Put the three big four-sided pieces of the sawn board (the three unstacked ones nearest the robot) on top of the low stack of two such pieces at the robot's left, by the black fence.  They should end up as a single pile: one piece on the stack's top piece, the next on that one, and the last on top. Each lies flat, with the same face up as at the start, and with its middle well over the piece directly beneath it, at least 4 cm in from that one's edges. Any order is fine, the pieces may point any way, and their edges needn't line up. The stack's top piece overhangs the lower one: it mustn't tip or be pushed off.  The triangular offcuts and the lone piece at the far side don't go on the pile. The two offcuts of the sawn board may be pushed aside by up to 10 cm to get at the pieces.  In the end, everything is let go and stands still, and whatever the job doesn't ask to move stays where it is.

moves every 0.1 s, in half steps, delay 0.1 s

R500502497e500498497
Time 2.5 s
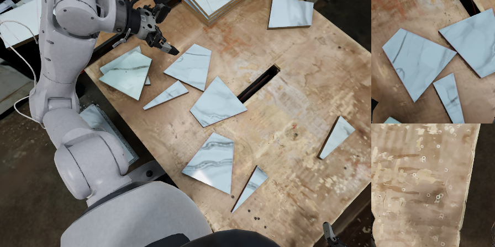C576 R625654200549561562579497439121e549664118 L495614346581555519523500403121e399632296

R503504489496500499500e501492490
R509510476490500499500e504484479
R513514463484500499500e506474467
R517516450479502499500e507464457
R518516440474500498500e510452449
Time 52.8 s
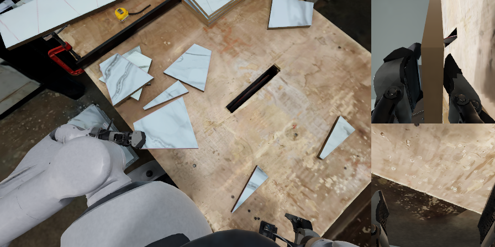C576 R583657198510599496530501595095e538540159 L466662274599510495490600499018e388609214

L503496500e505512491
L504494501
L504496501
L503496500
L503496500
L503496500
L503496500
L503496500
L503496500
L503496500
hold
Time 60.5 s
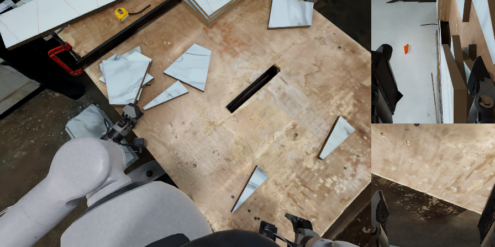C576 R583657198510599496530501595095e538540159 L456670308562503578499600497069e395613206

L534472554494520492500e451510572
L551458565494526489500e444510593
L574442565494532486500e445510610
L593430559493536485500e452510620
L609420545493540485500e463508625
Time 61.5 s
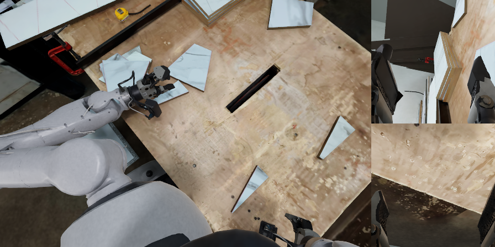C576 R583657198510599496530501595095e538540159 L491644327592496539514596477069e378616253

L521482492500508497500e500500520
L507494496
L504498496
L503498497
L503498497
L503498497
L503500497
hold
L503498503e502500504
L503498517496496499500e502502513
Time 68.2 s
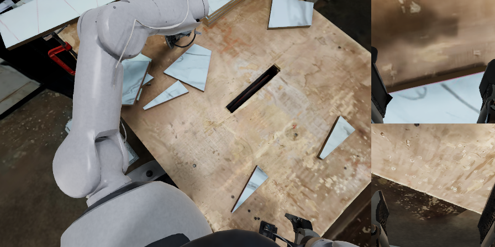C576 R583657198510599496530501595095e538540159 L492678394479592532585501553091e462582319

L490508507499488499500
L499506504499494499500e530498492
Le528494491
L494498503
L497498503
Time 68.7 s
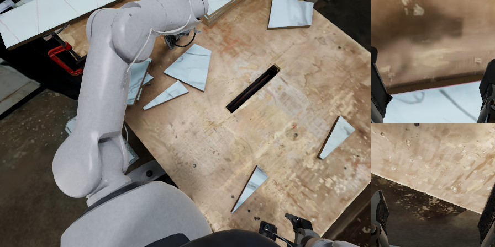C576 R583657198510599496530501595095e538540159 L491679395477593530581501558091e467583318

hold
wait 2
L506520497
L508542494
L505552491
L504548493e531522496
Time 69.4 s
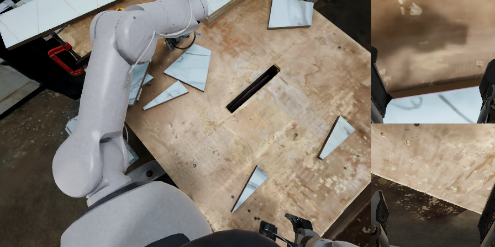C576 R583657198510599496530501595095e538540159 L492684395478593530581500558091e468585318

L504536496e534514494
L497524500
L499520499
L504522496
L514514488
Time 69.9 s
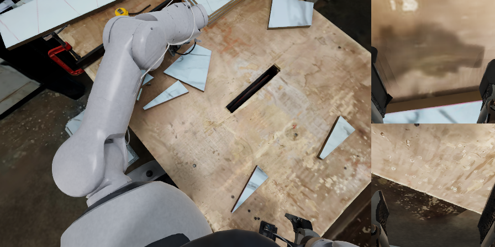C576 R583657198510599496530501595095e538540159 L492691394477593530581501558091e473588318

L519508483e525494488
L526502478500504500500e531488485
L522498482501508501500
L532500481500512500500
L542502476499518501500
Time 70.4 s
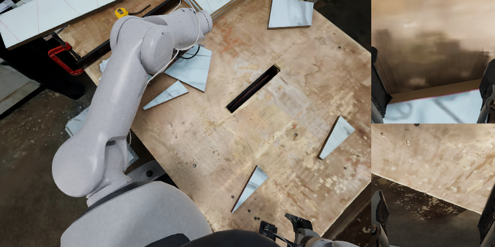C576 R583657198510599496530501595095e538540159 L497692390478592532583500556091e478587315

L552502469497524500500
L556502462499526499500
L554502458499526499500e528476477
L554502455497526500500e531478477
L548502455499526501500
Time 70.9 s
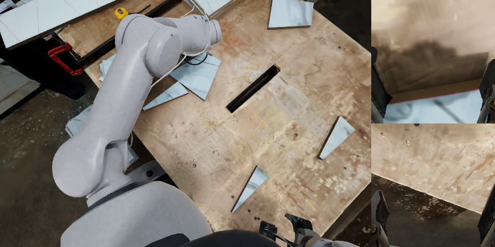C576 R583657198510599496530501595095e538540159 L510692383486593535593500537091e482583312

L546502455500526500500
L545502449499526501500
L543502449499526501500
L529502464499516499500
L522502468499514499500
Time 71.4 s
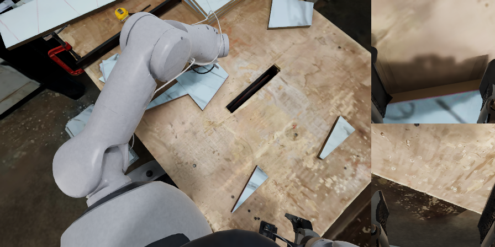C576 R583657198510599496530501595095e538540159 L520692373493592538599501517091e486578307

L520502470500514500500
L523502467499514501500
L514504477497508500500
L511502483497508500500
L509502481500508500500
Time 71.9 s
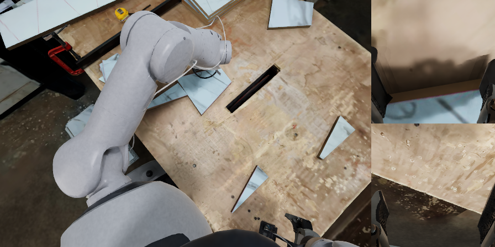C576 R583657198510599496530501595095e538540159 L524692368497592538600501507091e487576306

L511504480500508500500
L509504481497506500500
L507502487e493500504
L507502487497504500500
L505504486499504499500
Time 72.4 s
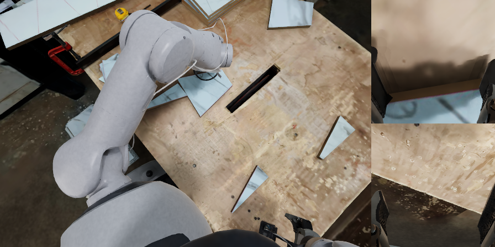C576 R583657198510599496530501595095e538540159 L526692365498592538600501503092e487575305

L507504484500504500500
L505504483499506501500
L504504487
L503502491
L501502493
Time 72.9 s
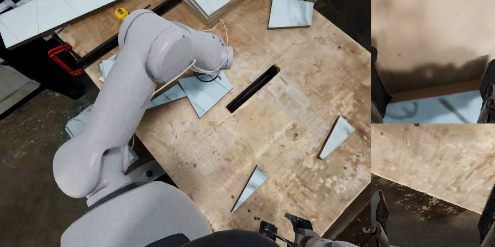C576 R583657198510599496530501595095e538540159 L527692364499592538600501499092e487574305

L503504494
L501504496
L501504496
L501502496
L501502496
L501502496
L509502481499508499500
L516502466499514499500
L520502453500518500500
L523502450500522500500
L521502449499522501500
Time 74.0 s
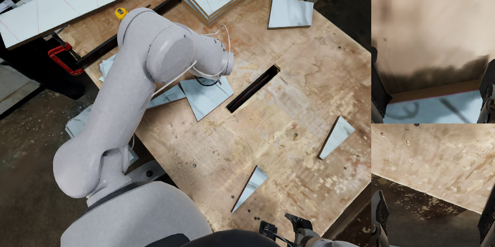C576 R583657198510599496530501595095e538540159 L530692358504592538599500489092e488572303

L519502449499522501500
L514502442497518500500
L507502435496512502500
L503502431493508502500
L501500429493506502500e490484496
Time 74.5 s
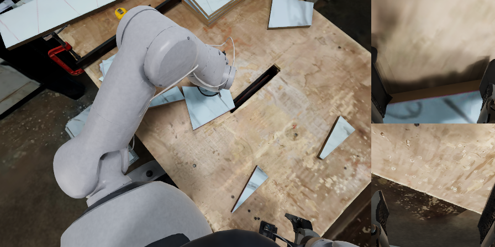C576 R583657198510599496530501595095e538540159 L533692344508593536597501475092e489568300

L500500431493506502500e489486497
L501502429493508502500
L497502431493508502500
L495502429493506502500
L495500429494506503500
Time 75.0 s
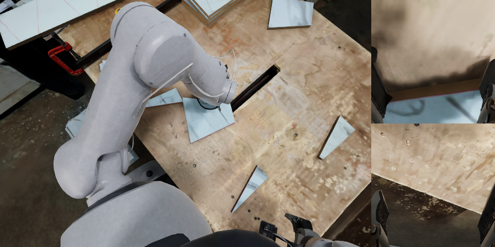C576 R583657198510599496530501595095e538540159 L533693328509595530595501470092e488565298

L495500429494508503500
L494500431493508502500
L494500431493508502500
L497500431496512502500
L500502431496516502500
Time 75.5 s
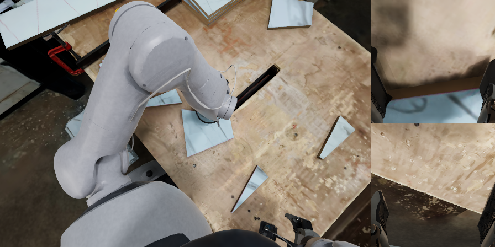C576 R583657198510599496530501595095e538540159 L532692312509596525593501463092e488562294

L501502429494524503500e501496496
L503500431494530503500e501496496
L500500431494530503500
L497500431494528503500
L493502429494530503500
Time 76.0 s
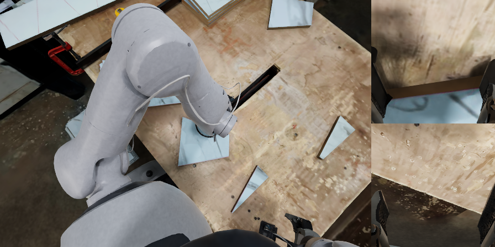C576 R583657198510599496530501595095e538540159 L532693295512597519583501444092e489560292

L490502430494530503500
L484502432496530504500
L483500434496532504500
L477500434496532504500
L474500434496530504500
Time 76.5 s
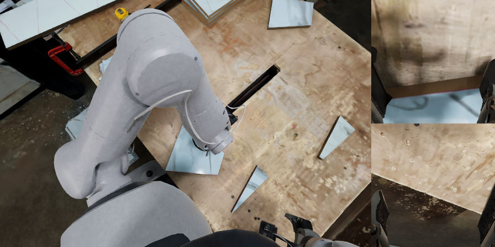C576 R583657198510599496530501595095e538540159 L529693279513598512565501424092e491558287

L472500437497530506500
L470500438497530506500
L465502441497530503500e504500493
L462502442497530503500e504500496
L463502451497526506500
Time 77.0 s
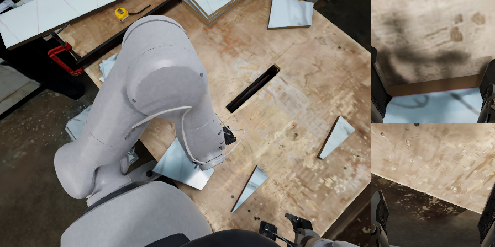C576 R583657198510599496530501595095e538540159 L522693265513599507543501410092e493557283

L469500460499522504500
L475500471499516504500
L478500476500514503500
L488496486499510501500
L497492494499506501500
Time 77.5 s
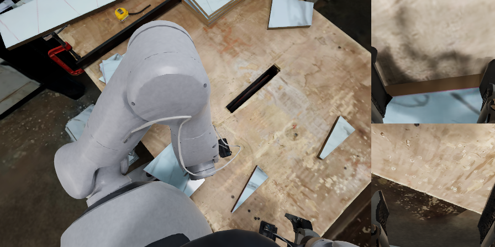C576 R583657198510599496530501595095e538540159 L516693257510599504529501404092e494556281

L511474503
L523456508
L536430515
L540412519
L531440513
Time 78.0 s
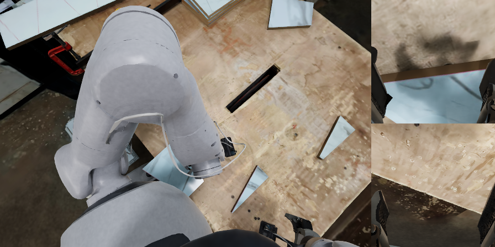C576 R583657198510599496530501595095e538540159 L519683258508600503527501404092e487550280

L519478507e480494509
L503498500e497504511
hold
hold
hold
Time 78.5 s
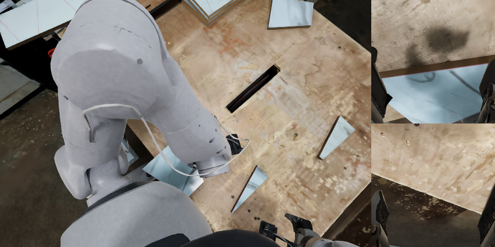C576 R583657198510599496530501595095e538540159 L522678259510599503527501404092e481547281

hold
L503500500500502497500e500500503
L511498500498502496500e496504510
L520498500496504490500e492508523
L533496501493504485500e485512536
L540494505490504479500e480518547
L547492506488504475500e475524556
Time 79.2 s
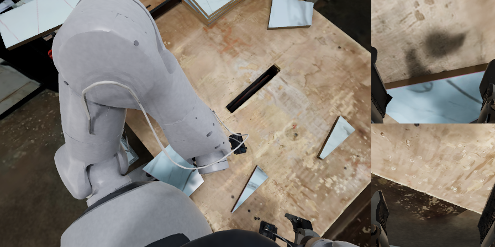C576 R583657198510599496530501595095e538540159 L527677259519598500523495403092e479549286

L553488509487504471500e470530563
L555486511485502466500e463538567
L557482518485500464500e457546572
L556478523484500462500e449554573
L554474527483498459500e440562572
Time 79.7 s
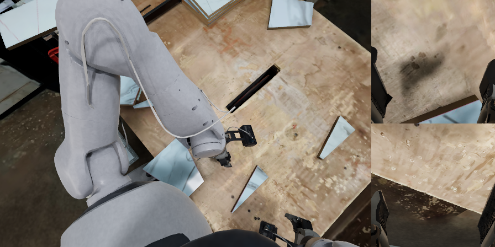C576 R583657198510599496530501595095e538540159 L542672263547587488515478404092e470558302

L550470537485494455500e432568568
L542466546483492454500e424574563
L528466554485488452500e415580554
L517466563488484452500e408584545
L500468566489484454500e402586531
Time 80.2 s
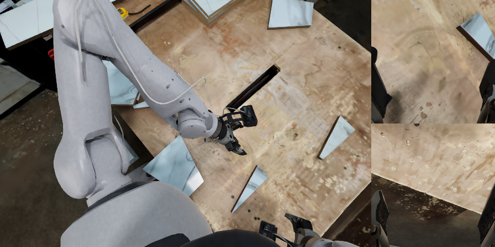C576 R583657198510599496530501595095e538540159 L554663274580558483507463407092e451576317

L485468568490482455500e396586517
L469470573493480455500e393584503
L455472570495478456500e389580489
L438478568496476460500e390574473
L425480561499476463500e390568459
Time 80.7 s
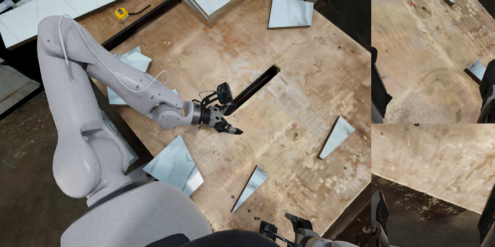C576 R583657198510599496530501595095e538540159 L549653291598519495504457410092e426596319

L416482553503478465500e394560446
L409484543505478466500e399552437
L402488536505476472500e406540427
L402486522506478473500e413532420
L401486511508480477500e423522416
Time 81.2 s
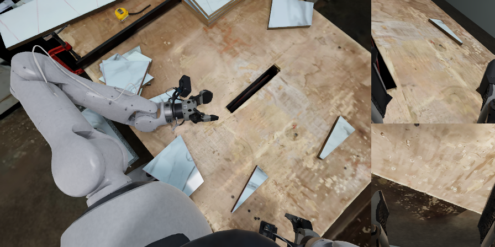C576 R583657198510599496530501595095e538540159 L527647302598488513507460408092e401609304

L405490504508482480500e430514414
L411488495508484483500e441508414
L418490491508484486500e450502416
L425490486508486488500e458496422
L436490480507488490500e467494427
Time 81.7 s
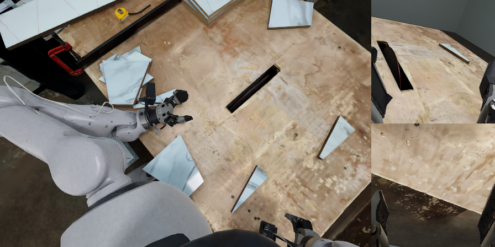C576 R583657198510599496530501595095e538540159 L505643301592470524514468406092e385612284

L444490480507490493500e473492436
L453492480506494494500e480492445
L464494482504494496500e486492456
L476496488503496497500e491496469
L486496492e495498482
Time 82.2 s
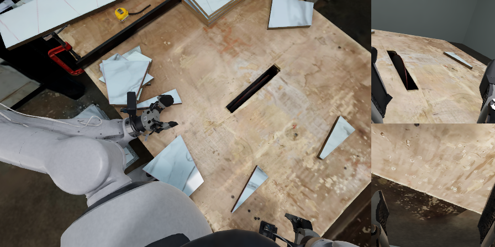C576 R583657198510599496530501595095e538540159 L493641297589463528518473406092e380610270

L494496497e498498493
hold
hold
hold
hold
hold
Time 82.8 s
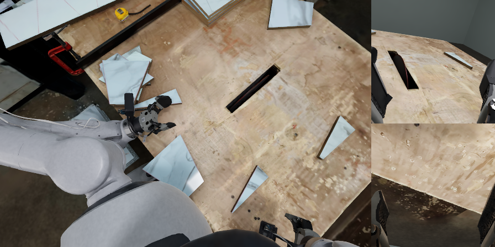C576 R583657198510599496530501595095e538540159 L492641296588463528519473406092e379610268

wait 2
L497500500503498500500e500504497
L494500500508496500500e498504493
L490502499517494502500e497504486
L486504498524492506500e495502476
L480504498531490508500e495500468
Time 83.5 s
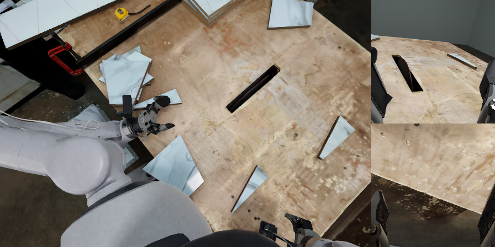C576 R583657198510599496530501595095e538540159 L491640295588461527521481404092e379610266

L474506495538488509500e495502462
L472510492544488512500e495502456
L469512487548488513500e496500449
L466516484554486516500e497500445
L464522477556486517500e499500441
